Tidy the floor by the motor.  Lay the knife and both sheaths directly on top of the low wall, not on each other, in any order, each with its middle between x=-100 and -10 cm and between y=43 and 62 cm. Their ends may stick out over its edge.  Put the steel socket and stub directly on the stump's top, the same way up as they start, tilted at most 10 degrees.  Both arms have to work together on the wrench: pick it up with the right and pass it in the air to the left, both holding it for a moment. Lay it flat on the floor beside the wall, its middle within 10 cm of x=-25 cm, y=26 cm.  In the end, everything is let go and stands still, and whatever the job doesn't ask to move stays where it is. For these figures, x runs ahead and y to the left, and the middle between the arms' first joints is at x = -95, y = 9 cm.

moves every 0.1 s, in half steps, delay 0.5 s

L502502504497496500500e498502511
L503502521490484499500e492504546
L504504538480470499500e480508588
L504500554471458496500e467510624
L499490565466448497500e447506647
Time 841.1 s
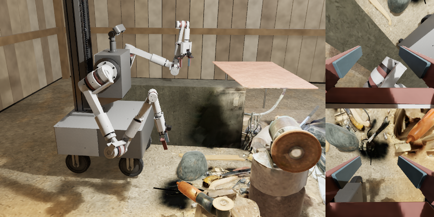C520 R505692609524597499488502401079e440686593 L541620797497600499421497439079e524619827

L494474577464442496500e428498663
L486458575466442494500e411486661
L478444571467442495500e397474654
L472436563470448495500e390464637
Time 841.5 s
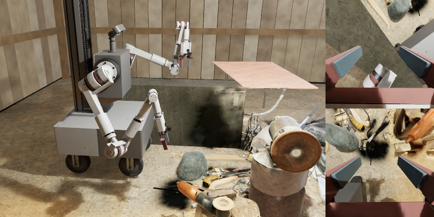C520 R505692609524597499488502401079e440686593 L542621802499599483434487426079e519620842

L470432550474456493500e394460614
L470436538481462494500e406458588
L472450526485472495500e425462562
L481468516491484498500e453476536
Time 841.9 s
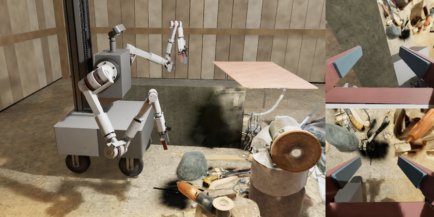C520 R505692610524597499488502401079e440686593 L539613815514590458469464412079e503618873

L493488508498494499500e484488513
L499494504
L499496504
L500496503
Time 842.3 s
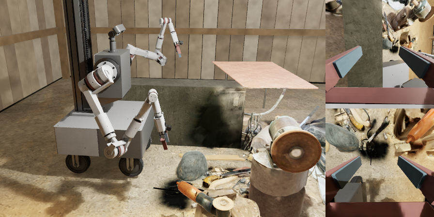C520 R505692610524597499488502401079e440686593 L533599822531581449493449414079e485611893

L499496502
L497498503
L500498503
hold
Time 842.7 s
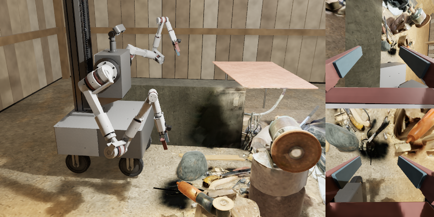C520 R505692610524597499488502401079e440686593 L532599823532580450494449414079e479609897

L500500503499496502500e495498503
L505504512496488505500e481496513
L510506525493478508500e462494523
L516508537491466511500e444488531
L522510548490456512500e428478538
L527508555491450513500e416462539
L528506559491444513500e411442536
L533500557494442510500e411424529
L539494550498444509500e420400516
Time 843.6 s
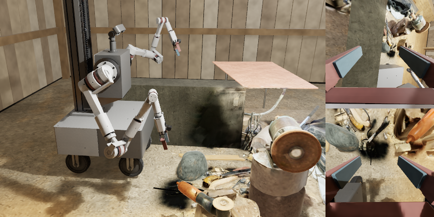C520 R505692610524597499488502401079e440686593 L534599827536579451510445417079e473607900

L545486536500446506500e435380502
L553486512503452503500e459368483
L561488481506460500500e483354464
L566498448507468498500e511354444
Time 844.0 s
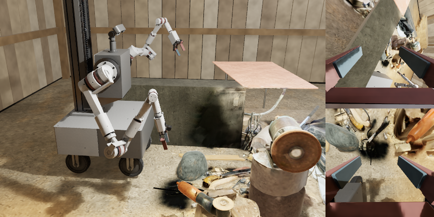C520 R505692610524597499488502401079e440686593 L543599840549579464550441437079e455592907

L569512411506478500500e541356425
L568536372504488501500e571370405
L556564343503496505500e593392392
L539590317499506510500e606416383
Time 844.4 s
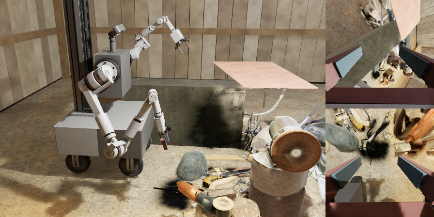C520 R505692610524597499488502401079e440686593 L553595841558579481568441457079e448569903

L517608303495510512500e612442380
L489626301493512515500e613466378
L464636308490516521500e607486381
L446630327490516523500e595502389
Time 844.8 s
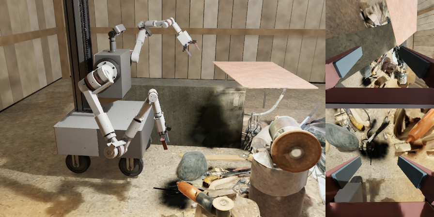C520 R505692610524597499488502401079e440686593 L569603810559580488572441464079e462542883

L436616350490512521500e582514405
L433596379491510519500e565520421
L443570414495510515500e547518443
L465542452498506509500e527512465
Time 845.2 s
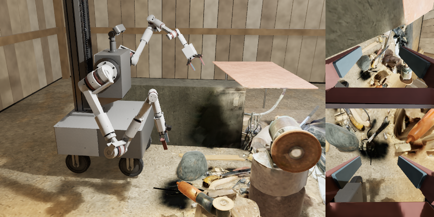C520 R505692610524597499488502401079e440686593 L565629768547585476576447462079e483534859

L487516481e509504487
L498504496
hold
hold
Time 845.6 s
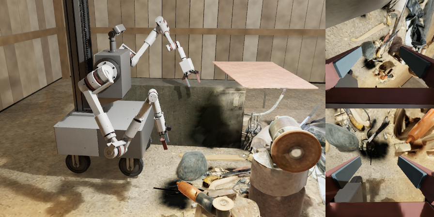C520 R505692610524597499488502401079e440686593 L554645746536588469579454459079e494536846

hold
L514516499e509506489
L553558503508500497500e534522461
L596618514519502493500e564548420
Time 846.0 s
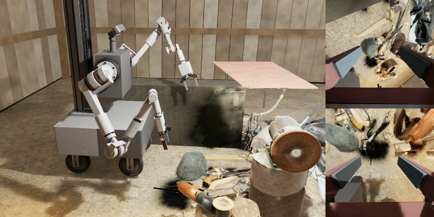C520 R505692610524597499488502401079e440686593 L553647744534589468579455458079e499538840

L622678524529508491500e585578386
L626726535539516489500e592614360
L610760534547530485500e585648341
L582766521551544483500e563674335
L544764498550558485500e535692337
L506742466544568488500e500690350
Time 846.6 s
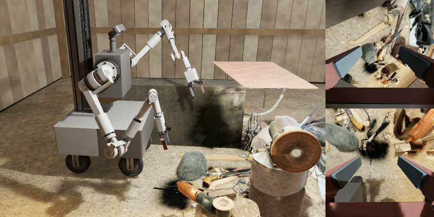C520 R505692610524597499488502401079e440686593 L572670745538590478575456451079e508549826

L472712441539568491500e475676367
L449670424531564495500e458648393
L443624425521552497500e457610421
L454574450511530499500e470564455
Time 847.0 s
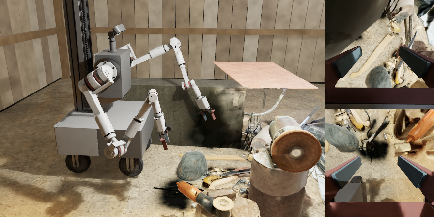C520 R505692610524597499488502401079e440686593 L592724749547588496548471417079e520580795

L480528480506512500500e487524484
L495506496
hold
hold
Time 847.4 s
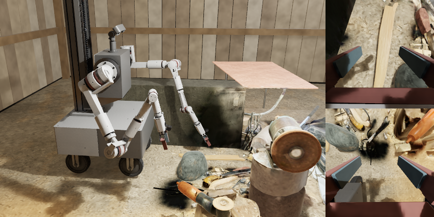C520 R505692610524597499488502401079e440686593 L582763734548587493501491400079e516611771

hold
L503508503e498508499
L512532510498504506500e492528493
L519552514497510510500e484552488
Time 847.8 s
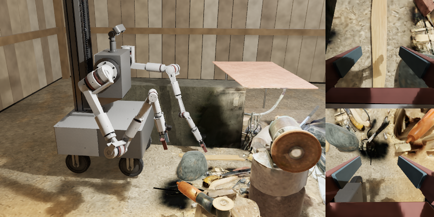C520 R505692610524597499488502401079e440686593 L582765733549587493498493400079e514617768

L519558509498514511500e476566485
L510552498499518510500e471568485
L499540489498518509500e474558488
L495524488499510507500e482538493
L498508496e493514496
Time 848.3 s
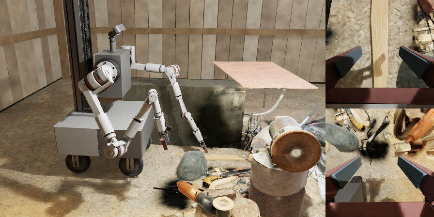C520 R505692610524597499488502401079e440686593 L585770734545589489495491401079e512622767

hold
hold
hold
hold
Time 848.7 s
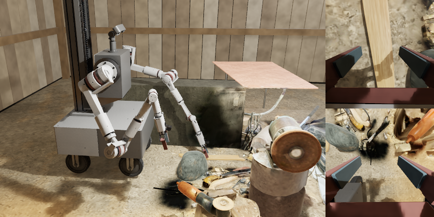C520 R505692610524597499488502401079e440686593 L585779733537592484485489402079e508632765

L500500500500502500460
L500502500500502500460
L500500500500500500460
L500500500500500500460
L500500500500500500460
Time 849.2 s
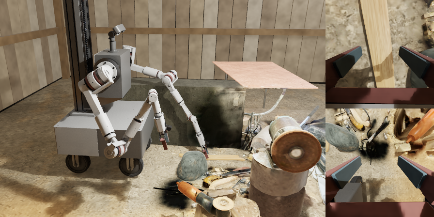C520 R505692610524597499488502401079e440686593 L586779732537592484484489402075e507633764

L500500500500500500460
L501500498500500500460
hold
hold
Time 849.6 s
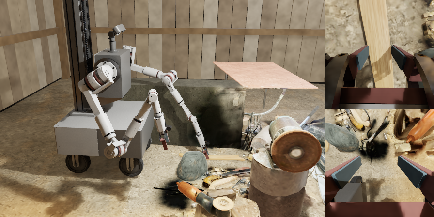C520 R505692610524597499488502401079e440686593 L586779732537592484483489402050e507634764

hold
hold
L502494504500498500490e508490507
L510474516500494500490e519466509
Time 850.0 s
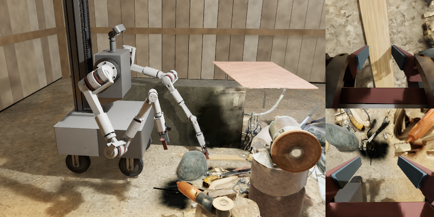C520 R505692610524597499488502401079e440686593 L586779732537592484484489402050e508633765

L515448526500490500490e528434508
L515424531501486498490e533408510
L506404524501486498490e532386512
L488390511500490500490e527370515
L474378496497494500490e518362518
L461376487e507364519
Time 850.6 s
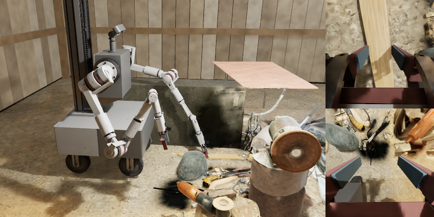C520 R505692610524597499488502401079e440686593 L586772737537592487489490401050e511622766

L450382481e496374517
L449394480e491390519
L454420479497502500490e488418516
L472450486e492450509
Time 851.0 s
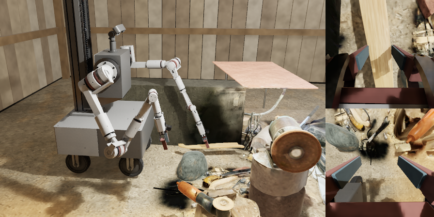C520 R505692610524597499488502401079e440686593 L582749738538592489496490401050e515598769

L491482498e497482503
hold
hold
hold
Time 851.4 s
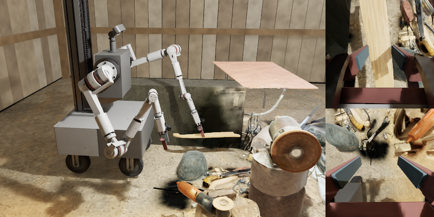C520 R505692610524597499488502401079e440686593 L572731734538592487495488401050e515580772

hold
L500480503
L500458503
L500426506500502500490
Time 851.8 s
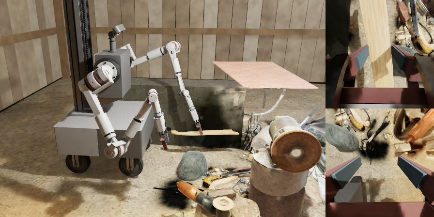C520 R505692610524597499488502401079e440686593 L571728734538592487495488401050e514573773

L501402508
L502382510501504498490
L505370510
L506368511
L506368511501504496490
Re498496487 L505368512
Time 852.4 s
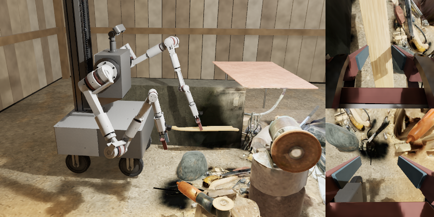C520 R505692610524597499488502401079e440686593 L570711735536592486493488401050e505559770

Re497494485 L502372513e411440471
L504370511501502498490e416446481
L504368511501504498490
R508514499498508499500 L503374524
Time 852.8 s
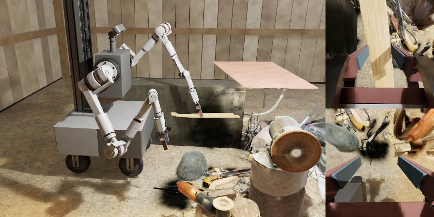C520 R505692610524597499488502401079e440686593 L570687736537592485491488401050e491542764

R518526497497514497500 L506376536500502497490
R530546496497522495500 L508396565500504497490
R538562496495532493500 L507414590498506499490
R542576497492538493500 L505448607e504452593
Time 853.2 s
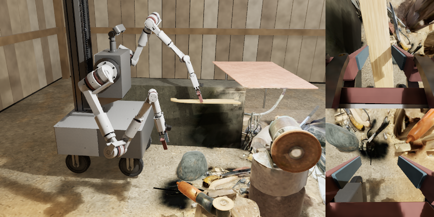C520 R504692609524597499488502401079e439686592 L569660739536592485489488401050e474529762

R551584496491540492500 L506474619498502499490
R551590499492542491500 L505494620500504500490
R552590498492544491500 L508504623499504502490
R552590498494542492500e505510544 L506508624e525484609
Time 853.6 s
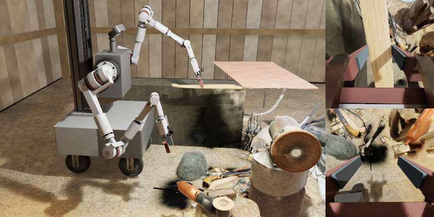C520 R513703607529595488466499406079e435689597 L571637755536592484485489402050e467518773

R555588497492542491500e515506544 L505508626497502500490
R554586496491542492500 L505510623
R551590499494542492500 L505510623497502500490
R548582496492546491500 L506510621500504500490
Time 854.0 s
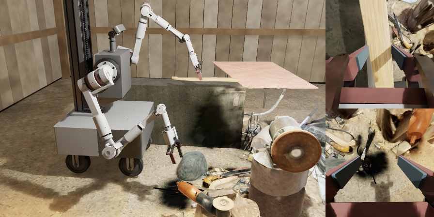C520 R524719605530592473440496420079e432692605 L572635778536592483481489402050e469512791

R542572497492546491500 L506512621500504500490
R535576493497524495500 L504530590
R529580488 L502550559
R520576477 L501552527
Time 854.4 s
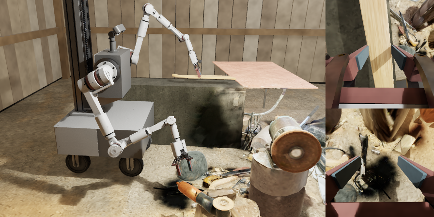C520 R535739603524588458416497445079e435693616 L573638805535592481478489403050e473511813

R511570475 L499548507
R505556478 L499534502
R504542483 L498520499
R503520490 L498508499
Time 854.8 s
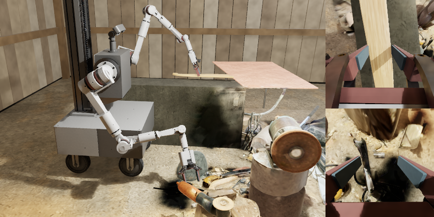C520 R543755602519585450407499463079e442692624 L574643825535592481476489404050e477514828

R501506496
hold
hold
hold
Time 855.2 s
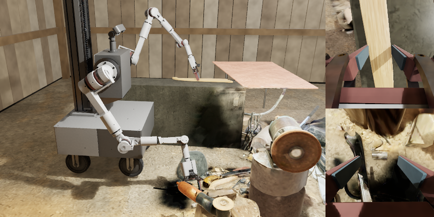C520 R545768597519585450407499463079e444691623 L574651827535592481477489403050e480517834

R499522492 L500500500500500500519
R497544485500498500500 L500500500500500500519
R496546483 L493470505500500500517
R500540484 L486438507500500500505
R502528489 L488430508
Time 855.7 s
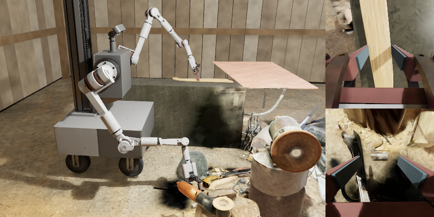C520 R545769597519585450407499463079e444691622 L574651827535592481477489403050e480517834

R502514494 L488434511
R503504497 L493464508
L500490503
hold
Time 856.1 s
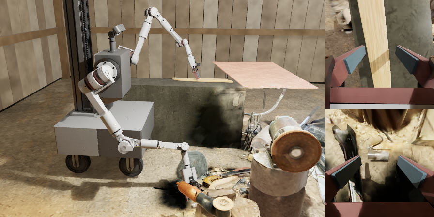C520 R545777594519585451408499462079e444691621 L572645827535592480476488404068e477515832

hold
R500500500501500498460
R500502500500500500460
R498502499500500500460
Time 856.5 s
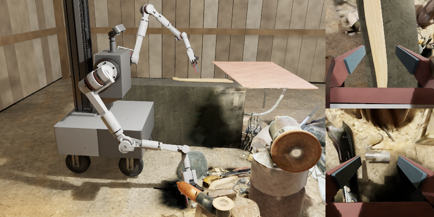C520 R545779594519585451408499462079e445691621 L571636828536591480476489404068e472511829

R500500500500500500460
R500500500500500500460
R502500501500498500460
R500500500500500500460
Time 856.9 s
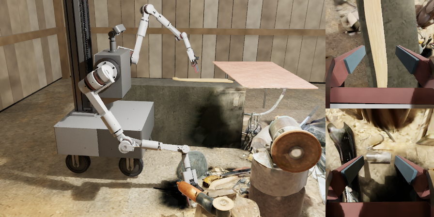C520 R546779593520585451408499462050e445691621 L571636828536591480476489404068e472511829

hold
hold
hold
hold
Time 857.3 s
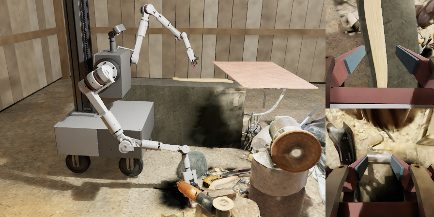C520 R546779593520585451408499462049e445691621 L571636828536591480476489404068e472511829

R501476511
R503452521
R507422532
R510400540
R519386527501492498490
R522382505500484500490
R525382477500478497490
R528384461500472497490
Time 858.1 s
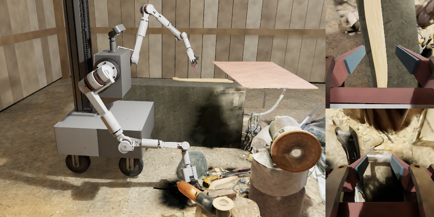C520 R546769597519585451407499462049e445691621 L571636828536591480476489404068e472511829

R526384451498472499490
R527386450498474499490
R534392442500472497490
R539398433501472498490
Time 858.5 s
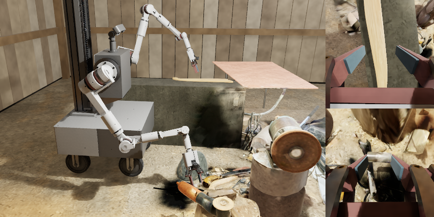C520 R550744600525585454413499451049e446690619 L571636828536591480476489404068e472511829

R548418417500480500490
R557436404498488499490
R562462398
R566484396
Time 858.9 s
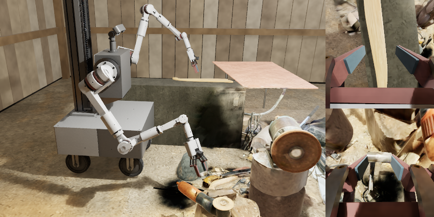C520 R556721590535585461426499433049e450686607 L571636828536591480476489404068e472511829

R567498394
R566504396
R565508397
R565508397
